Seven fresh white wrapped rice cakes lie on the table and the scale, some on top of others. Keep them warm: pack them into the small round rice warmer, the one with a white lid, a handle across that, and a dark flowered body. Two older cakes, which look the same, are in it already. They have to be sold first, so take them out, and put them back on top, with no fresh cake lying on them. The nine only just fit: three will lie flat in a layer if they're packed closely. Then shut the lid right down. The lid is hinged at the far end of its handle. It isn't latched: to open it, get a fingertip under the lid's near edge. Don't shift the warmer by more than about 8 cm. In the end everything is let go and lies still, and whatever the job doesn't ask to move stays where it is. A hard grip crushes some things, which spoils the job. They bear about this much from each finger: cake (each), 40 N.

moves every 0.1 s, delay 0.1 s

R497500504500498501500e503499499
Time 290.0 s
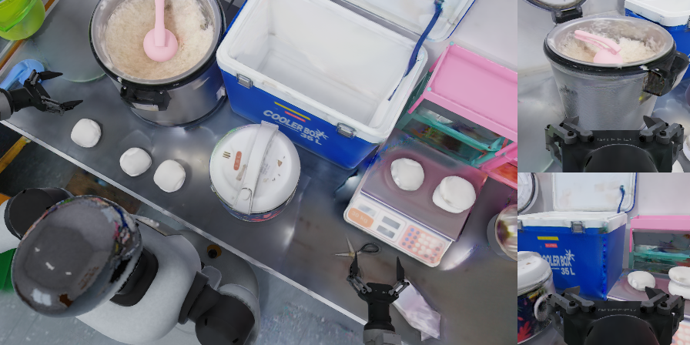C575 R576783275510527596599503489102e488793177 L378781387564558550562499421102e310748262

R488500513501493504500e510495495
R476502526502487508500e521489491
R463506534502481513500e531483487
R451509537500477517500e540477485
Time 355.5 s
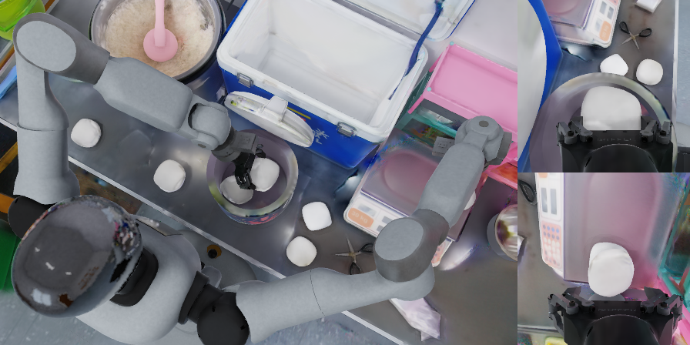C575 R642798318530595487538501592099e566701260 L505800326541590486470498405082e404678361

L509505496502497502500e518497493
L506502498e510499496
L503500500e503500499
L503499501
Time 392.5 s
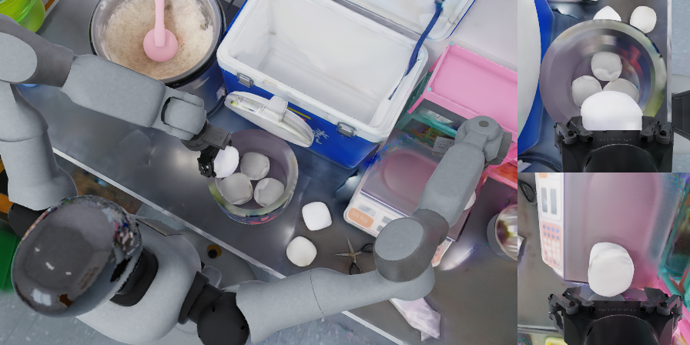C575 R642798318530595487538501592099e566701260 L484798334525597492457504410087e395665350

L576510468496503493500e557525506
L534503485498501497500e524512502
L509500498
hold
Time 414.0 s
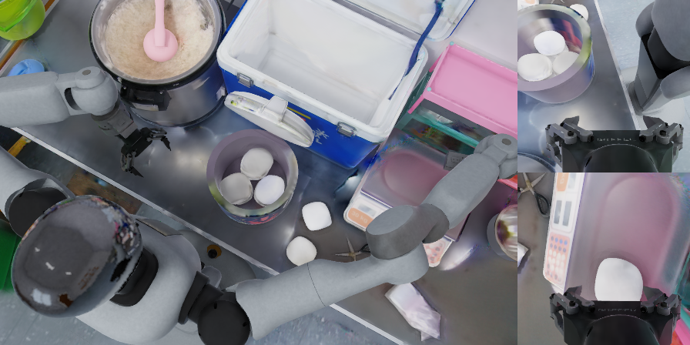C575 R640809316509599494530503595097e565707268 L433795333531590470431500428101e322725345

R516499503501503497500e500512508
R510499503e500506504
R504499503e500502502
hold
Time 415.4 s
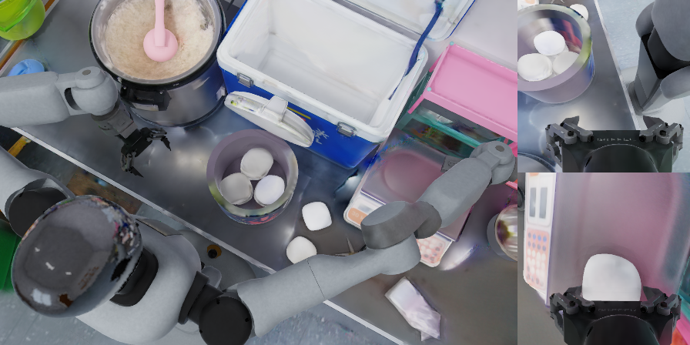C575 R644823317512599495534500594097e566717272 L433795333531590470431500428101e322725345

R502498502501501500494
R501498502501500500488
R501500500500500500488
R500500500500500500488
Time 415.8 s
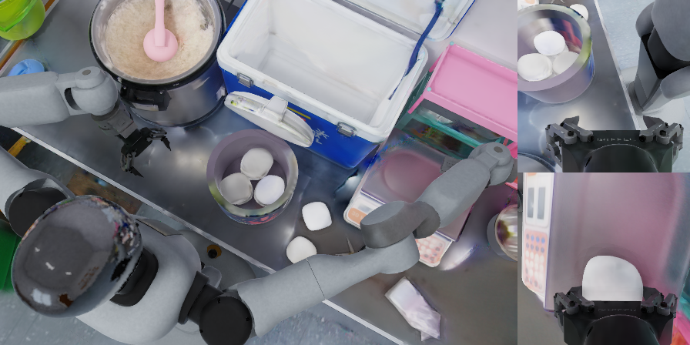C575 R644823317512599496535500594088e566719272 L433795333531590470431500428101e322725345

R500500500500500500488
R500500500500500500488
R500501500500500500488
R500501500500500500504
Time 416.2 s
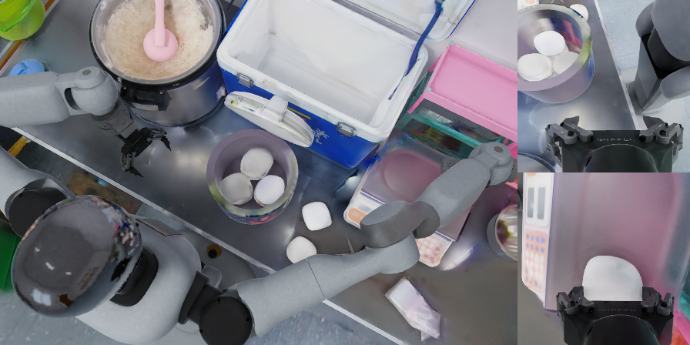C575 R644823318512599496535500594084e566719272 L433795333531590470431500428101e322725345

hold
R500486500
R500471499
R502459500
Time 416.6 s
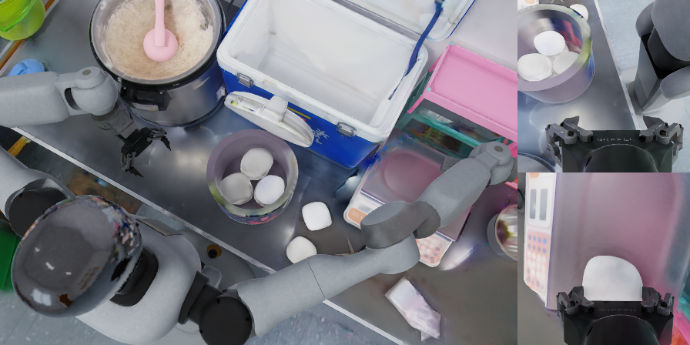C575 R644821317511599495535501594084e566717272 L433795333531590470431500428101e322725345

R502458501
R501475501
R501490501
hold
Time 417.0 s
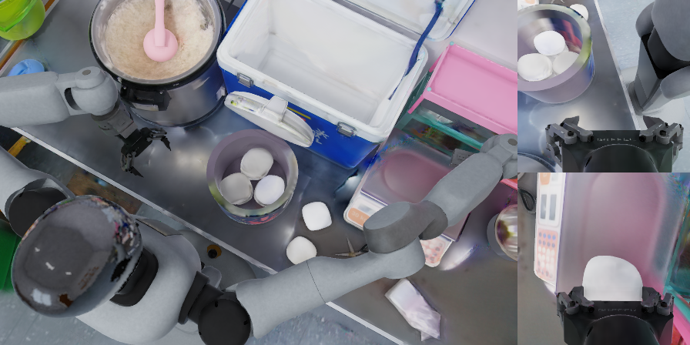C575 R644808318512599496535500594084e565710270 L433795333531590470431500428101e322725345

hold
R498499499e500498499
R492498498500500502500e500494496
R483497497500500504500e501489492
R474495496500499506500e501484487
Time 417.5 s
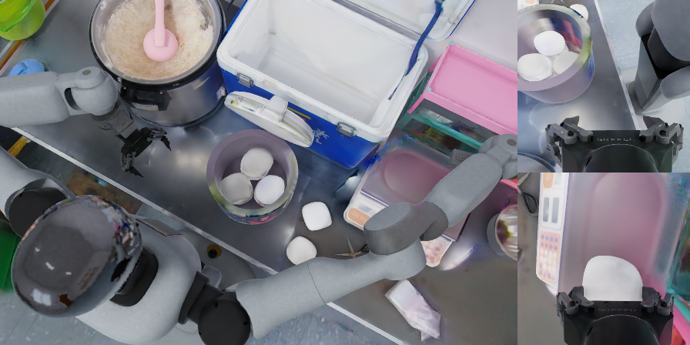C575 R642809317510599496535501594084e565708268 L433795333531590470431500428101e322725345

R464493496500498507500e500480483
R456491497500497509500e500477479
R446488498500495510500e499476476
R439485498500494510500e498475472
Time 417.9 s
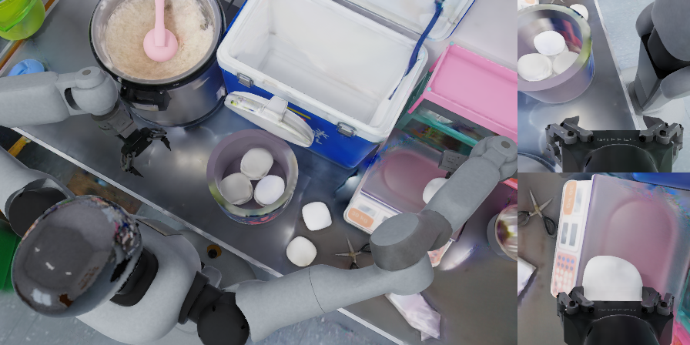C575 R627806315500600495532505595084e565701261 L433795333531590470431500428101e322725345

R432482497500492510500e497475468
R428480496500490510500e496476466
R425477494501489510500e495478465
R424475492501488508500e494480463
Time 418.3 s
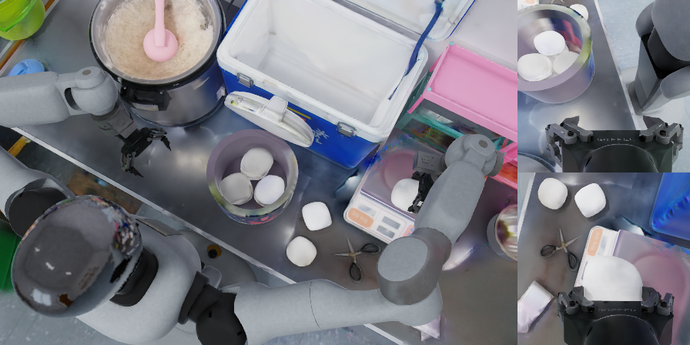C575 R601799313487599494520509597084e564691249 L433795333531590470431500428101e322725345

R425474489501487507500e494483463
R426475487501485506500e494487465
R432476484501485504500e494490466
R438478482501486502500e494492468
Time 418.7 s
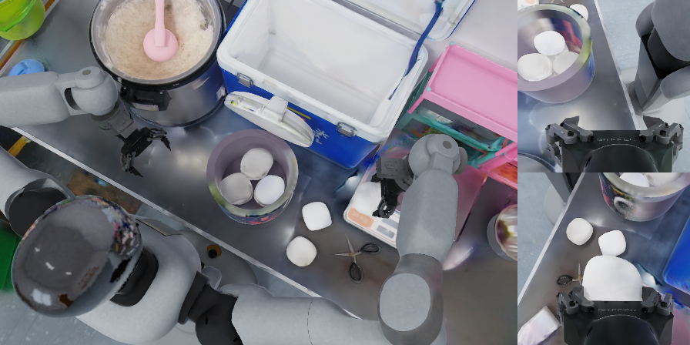C575 R572790308479597491502509600084e562685235 L433795333531590470431500428101e322725345

R446481481501487501500e494494472
R454485481501488501500e495497476
R464488484501490500500e496498481
R474491488500493499500e497499486
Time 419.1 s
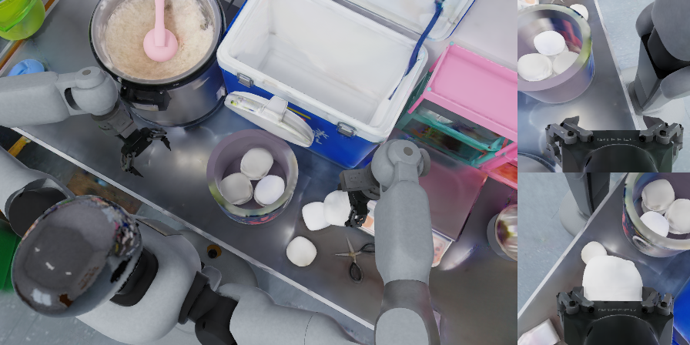C575 R552783301479597489485508599084e560683225 L433795333531590470431500428101e322725345

R484494493500496499500e498500492
R493498497e499500496
hold
hold
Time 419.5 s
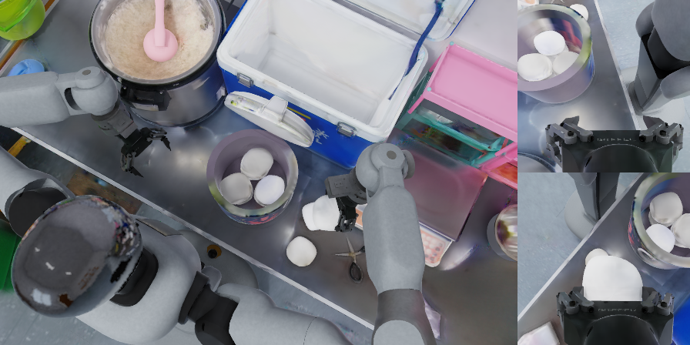C575 R546782298481597488480509598084e559683222 L433795333531590470431500428101e322725345

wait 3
R497500504500499498500e499498505
R488503516500496493500e498491522
R473508532500492488500e494483546
R453516543501486485500e491482568
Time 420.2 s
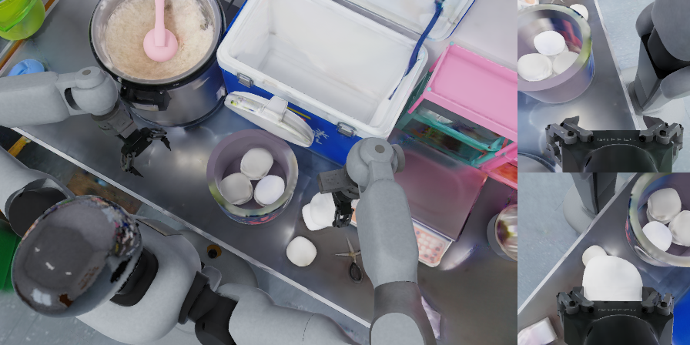C575 R544783303488599488479509597084e558681228 L433795333531590470431500428101e322725345

R433525548503481484500e487488583
R412532545505476487500e482498591
R398535536507474493500e479508590
R395532523508475498500e477516580
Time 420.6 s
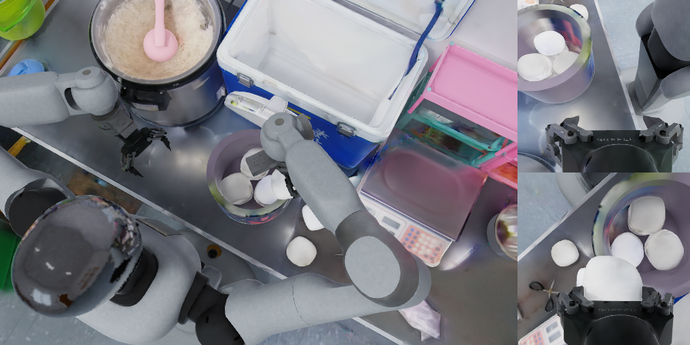C575 R517792323511599496457509590084e553677258 L433795333531590470431500428101e322725345

R409525510507479501500e480518562
R438515502505486503500e486514538
R473506499502494502500e495507515
R494501499
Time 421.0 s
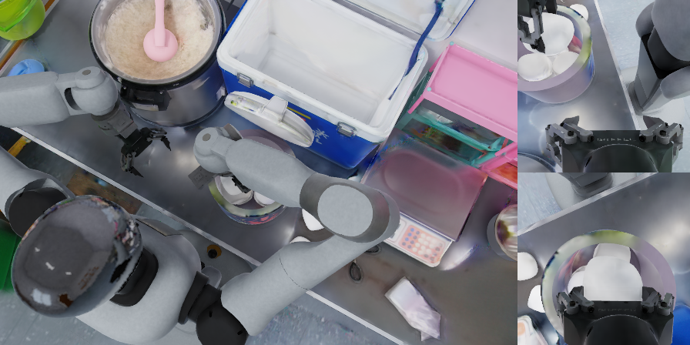C575 R487800328510599508437500578084e546682281 L433795333531590470431500428101e322725345

hold
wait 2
R499515498
R499530497
R499537493
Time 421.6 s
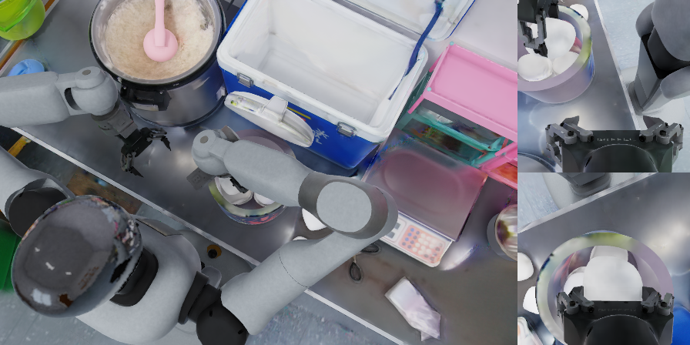C575 R486804329510599509437499577084e546684283 L433795333531590470431500428101e322725345

R498537494
R497537496
R498536496
R499521498499500500516
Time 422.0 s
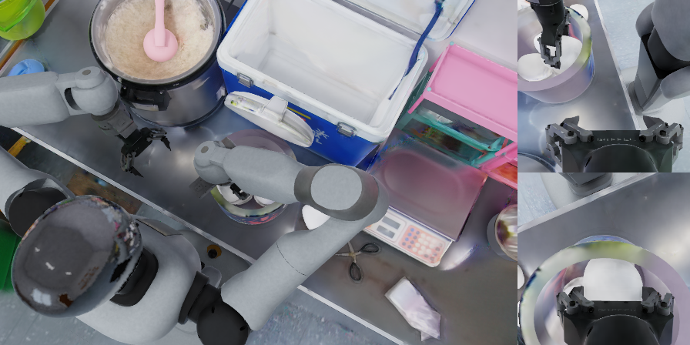C575 R485818327510599509436500577084e545691290 L433795333531590470431500428101e322725345

R500507499499500500516
R500500501499500500513
hold
hold
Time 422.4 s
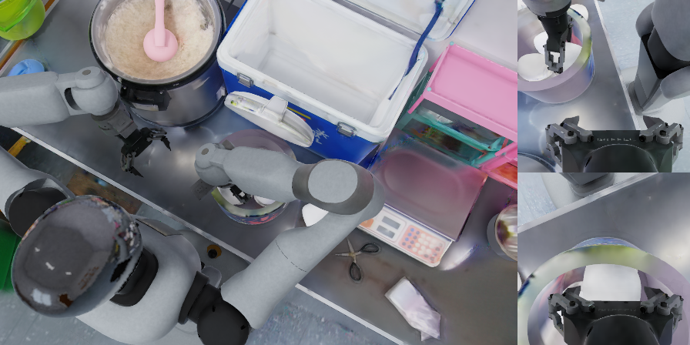C575 R484822326510599507436501577100e544694292 L433795333531590470431500428101e322725345

hold
hold
R500480501
R501461501
R503449505e508477473
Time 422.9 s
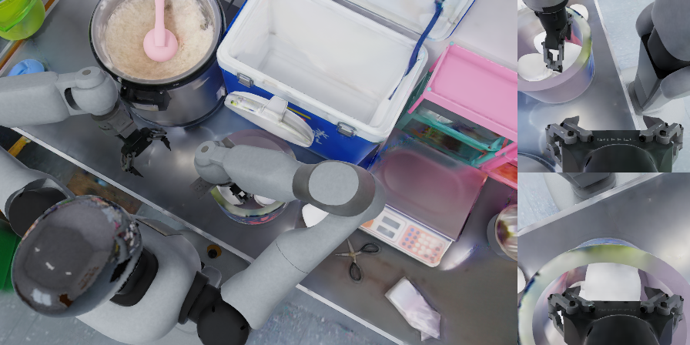C575 R485817326510599506436502577100e544692291 L433795333531590470431500428101e322725345

R505449505e509479472
R502470504
R501490504
hold
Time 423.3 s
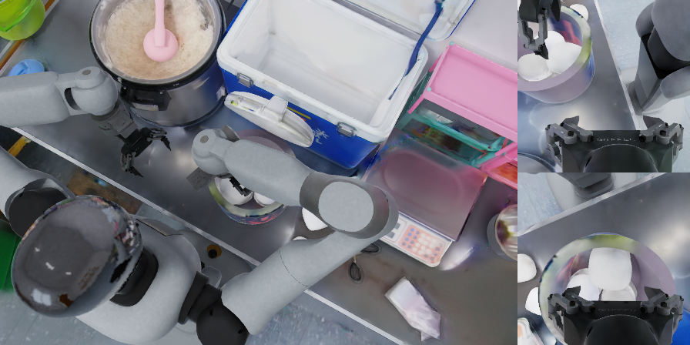C575 R486802328510599507436501577100e547684282 L433795333531590470431500428101e322725345

hold
R506500498500503500500e502498495
R521500494500510500500e506492484
R540500488500519500500e511486468
R555499481501527500500e514483454
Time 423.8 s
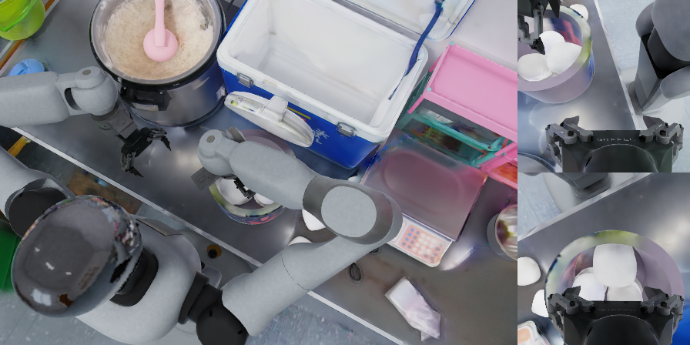C575 R491802326510599506444501583100e548683277 L433795333531590470431500428101e322725345

R562499474501533501500e516483442
R561499467502537502500e515486435
R555500463502539504500e513491431
R543501461502538506500e511498431
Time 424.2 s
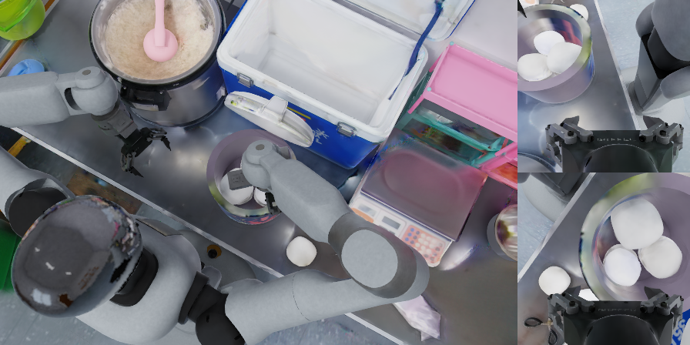C575 R514802315509600503490498599100e554677255 L433795333531590470431500428101e322725345

R532503463502535506500e509504437
R520505467502529506500e506508447
R510505474501521506500e504508459
R504503484500512504500e502506475
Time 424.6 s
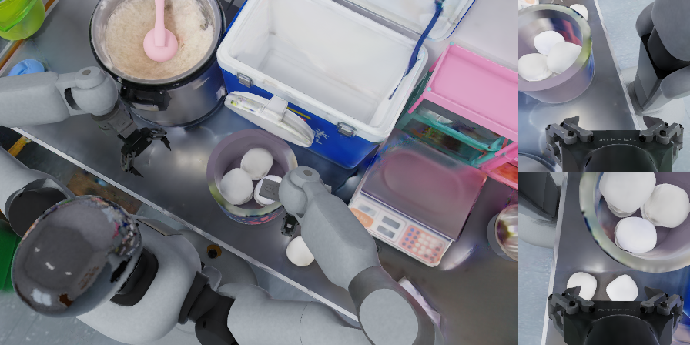C575 R526803302502600503535497594100e557678233 L433795333531590470431500428101e322725345

R501501494500505502500e501503490
hold
hold
hold
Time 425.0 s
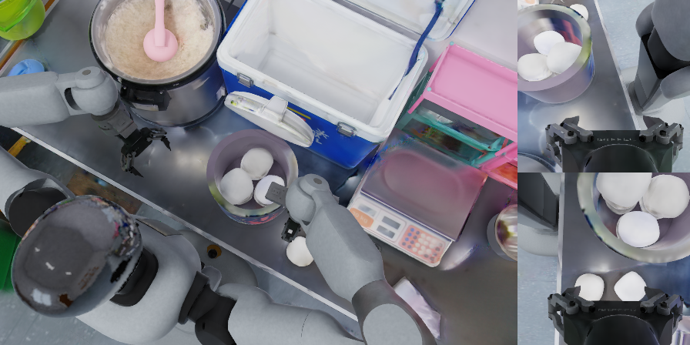C575 R527804299499600503542498591100e558679228 L433795333531590470431500428101e322725345

hold
R500505498e500499502
R501519493500500502500e499497508
R503537485498501505500e497494518
R506550475497503507500e496492526
R512554469498507507500e495491531
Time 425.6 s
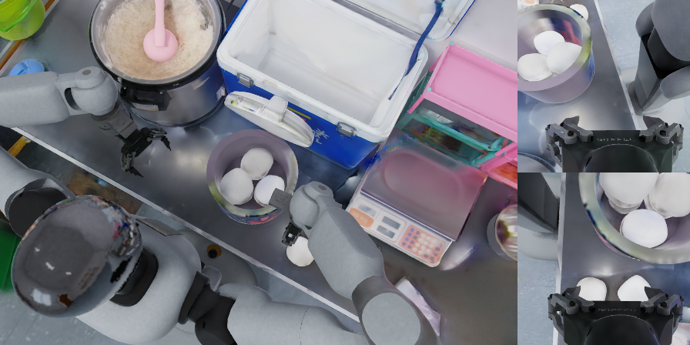C575 R527814296494600504543499590100e557678232 L433795333531590470431500428101e322725345

R517551462499510506500e494492533
R523544460500512504500e493493533
R527534461500513501500e494496531
R527523467500512499500e495498525
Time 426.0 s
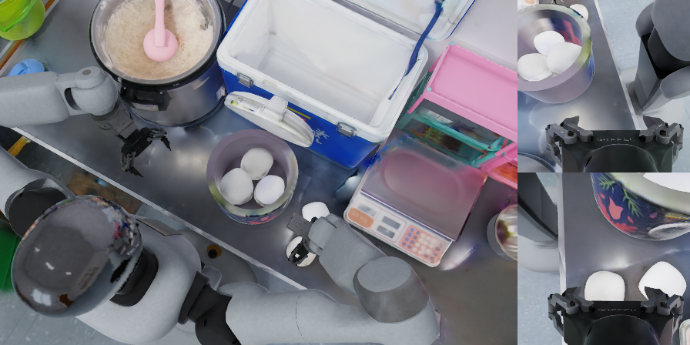C575 R533832284486599508555501584100e555675244 L433795333531590470431500428101e322725345

R519513478500508499500e497499516
R510505489499503499500e499500507
R504502497
hold
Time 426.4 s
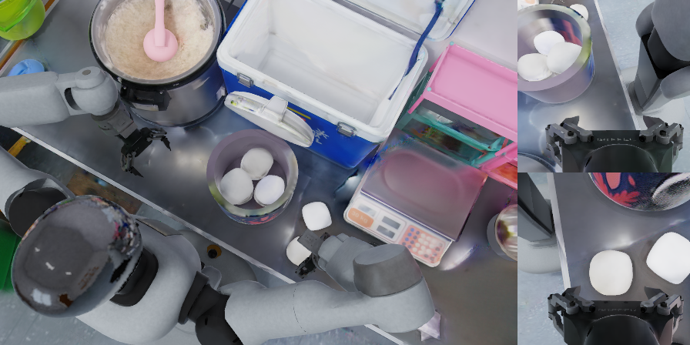C575 R538837277488599509562500578100e554675250 L433795333531590470431500428101e322725345

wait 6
R492511505
R485523511
R485519509
R493523504
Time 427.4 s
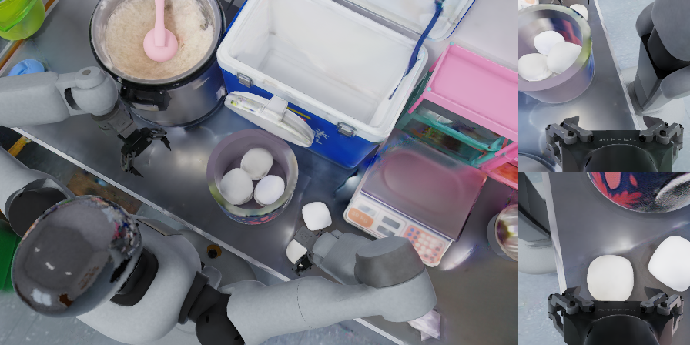C575 R536842279488599509562501578100e557680253 L433795333531590470431500428101e322725345

R499531502
R499525499
R499510499500500500494
R500501501501500499494
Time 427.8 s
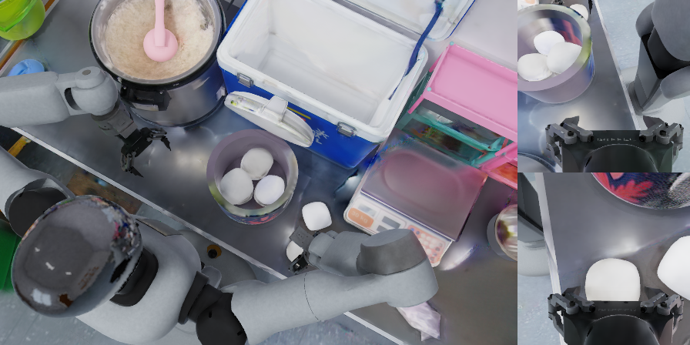C575 R535851280488599509562501578099e561689258 L433795333531590470431500428101e322725345

R500500501501500499488
R498500499500500500488
R498500499500500501488
R498500499500500501488
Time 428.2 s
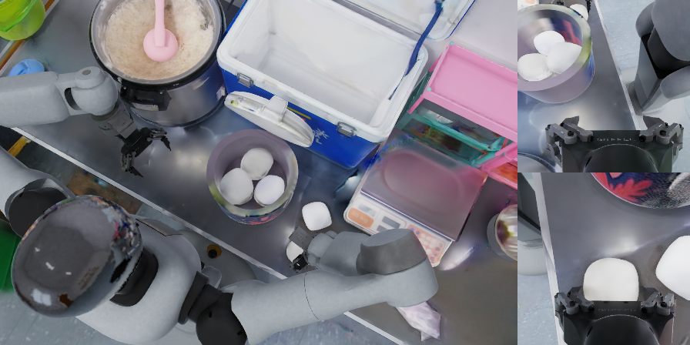C575 R535851280489599509562500579086e561689258 L433795333531590470431500428101e322725345

R500500500500501500488
R501500500500501500488
R500500500500500500488
R500500500500500500488
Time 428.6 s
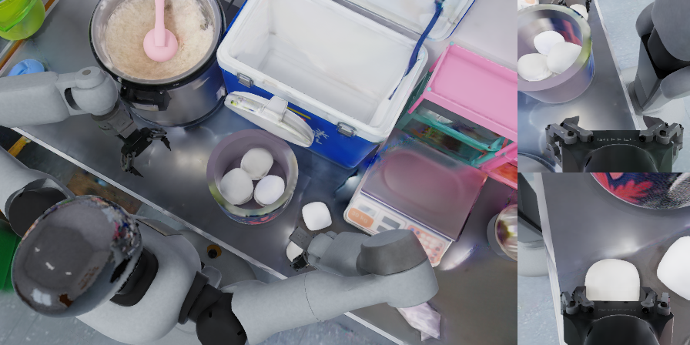C575 R535851280488599509562500578077e561689258 L433795333531590470431500428101e322725345

R500500500500500500488
R500500500500500500504
hold
R500479500
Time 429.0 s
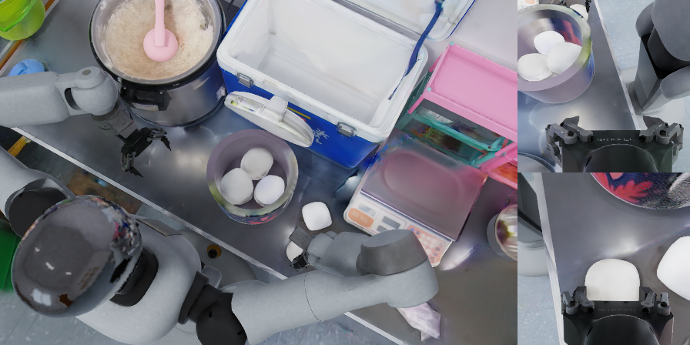C575 R535851280488599509562500578076e561688257 L433795333531590470431500428101e322725345

R500457500
R500445503
R500445502
R500445502
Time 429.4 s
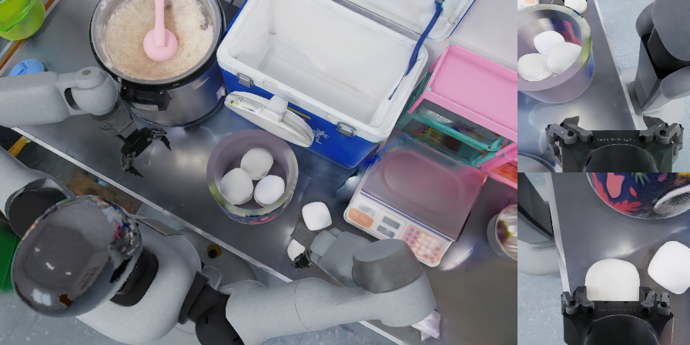C575 R534835280488599509562501578076e552674250 L433795333531590470431500428101e322725345

R500445502
R501445502
R501445502
R502445502
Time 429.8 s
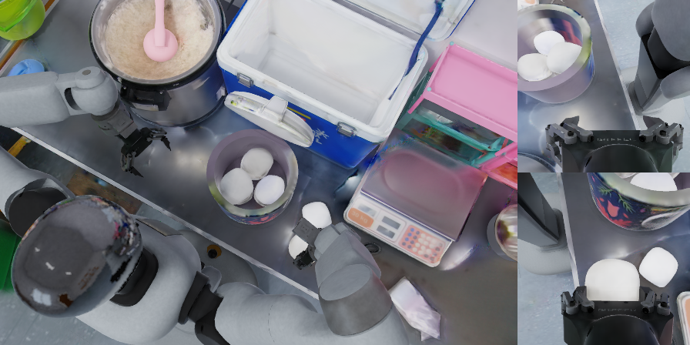C575 R534813280488599508562501578076e535657238 L433795333531590470431500428101e322725345

R502445502
R503445502
R503445503
R505466504
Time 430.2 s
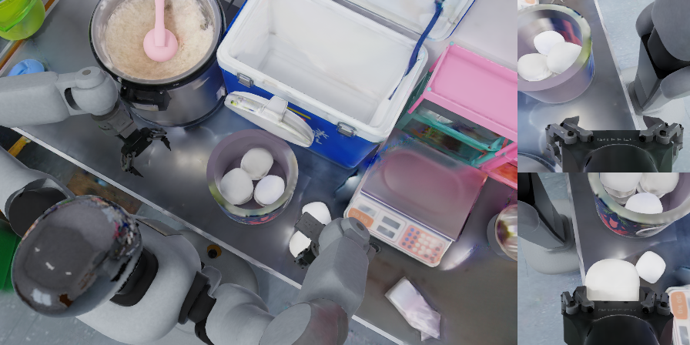C575 R533792279487599508562502578076e516648225 L433795333531590470431500428101e322725345

R505487504
R501498501
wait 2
R501499504e501500503
R502502515500499498500e506499512
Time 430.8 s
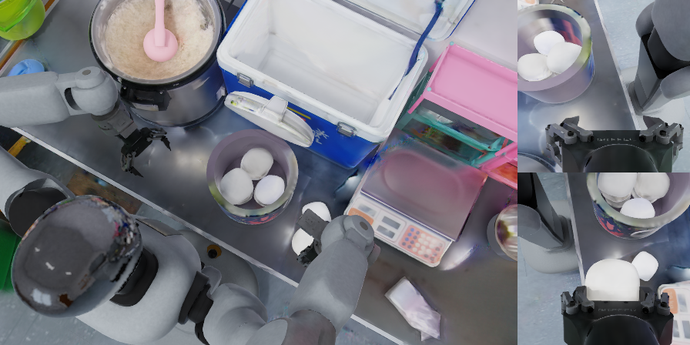C575 R534786280488599509562500578076e510647222 L433795333531590470431500428101e322725345

R502506529499498497500e513500526
R498509541499498496500e519501538
R491513551499497497500e522504545
R480517557500496498500e525509551
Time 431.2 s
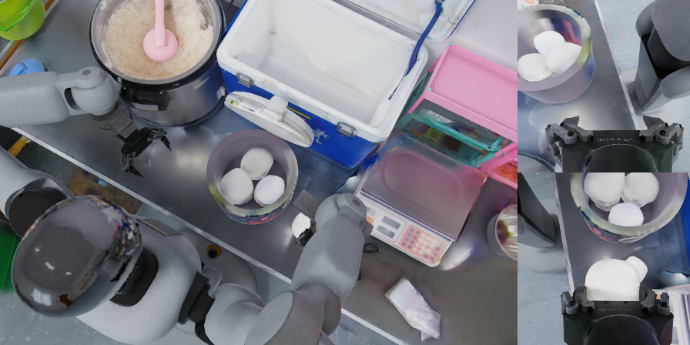C575 R534789293492599508562498579076e515647232 L433795333531590470431500428101e322725345

R470520560500496500500e527513553
R459521556500496502500e526517551
R455520550501496503500e524520547
R455517540500497504500e519519539
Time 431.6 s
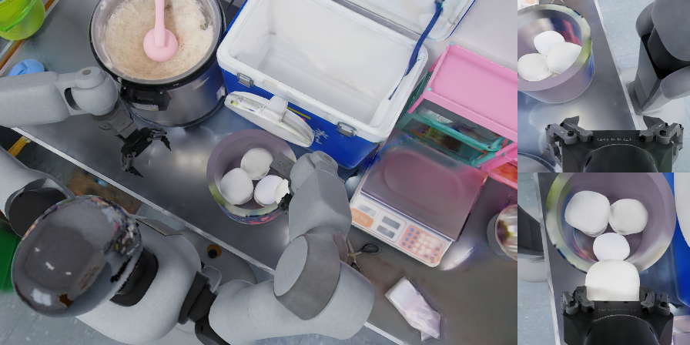C575 R522796315492599508559498581076e525652251 L433795333531590470431500428101e322725345

R462512529500498504500e515517531
R475507519500499503500e509511518
R489503508e504505508
R498501503
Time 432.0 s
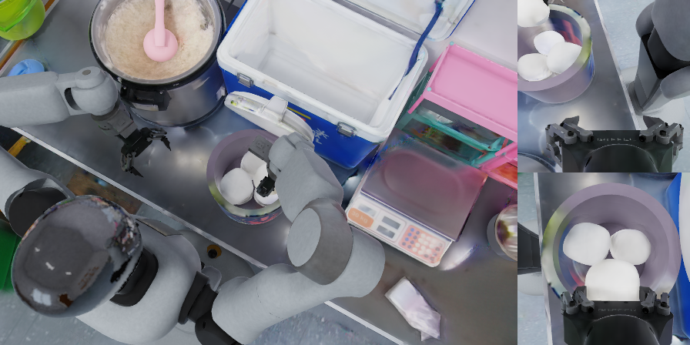C575 R509801325487599508557501582076e530658262 L433795333531590470431500428101e322725345

hold
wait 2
R500515500501499500500
R500530500
R499533495
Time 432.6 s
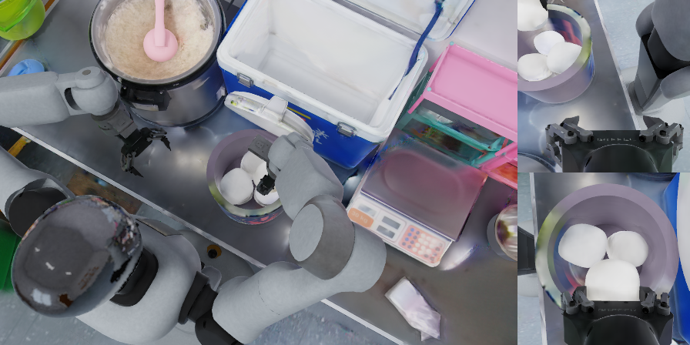C575 R509804327488599510556499583076e532660264 L433795333531590470431500428101e322725345

R500534495e518522519
R501536497e521526519
R499533497
R499517497500500500516
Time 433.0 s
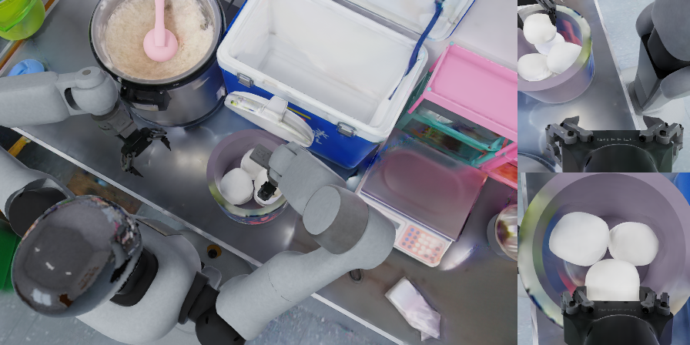C575 R510818326488599509556499583076e538668272 L433795333531590470431500428101e322725345

R500505499500500500516
R499500499500500500512
hold
hold
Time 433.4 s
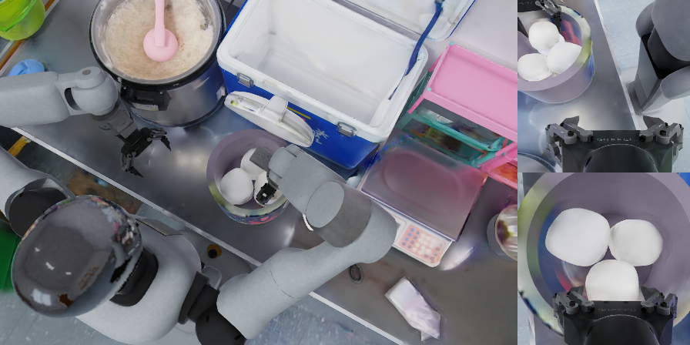C575 R510820326488599509556499583091e539670274 L433795333531590470431500428101e322725345

R499500498
hold
R500481499
R500463500
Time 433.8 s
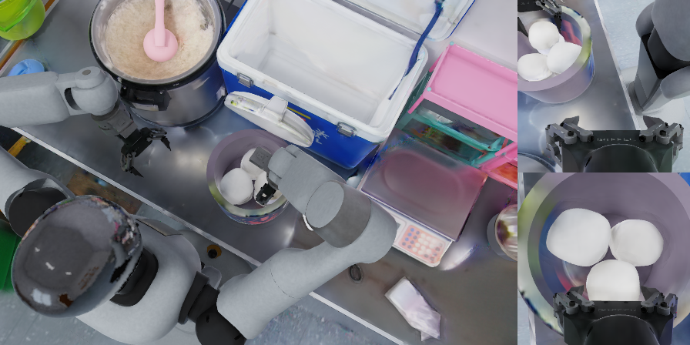C575 R510819325488599509556500583091e539669273 L433795333531590470431500428101e322725345

R498453504501500500510
R495453505501500500510
R497471504501500500508
R499490503
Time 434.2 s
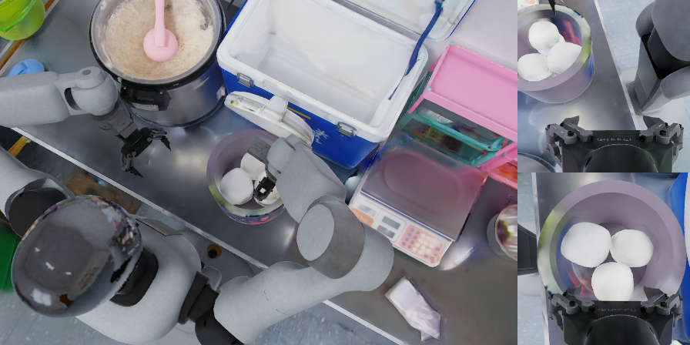C575 R508803326488599509556500583099e534661263 L433795333531590470431500428101e322725345

hold
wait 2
R503500497499499500500e502500498
R509499492499496499500e507502491
R518498486499493497500e514504483
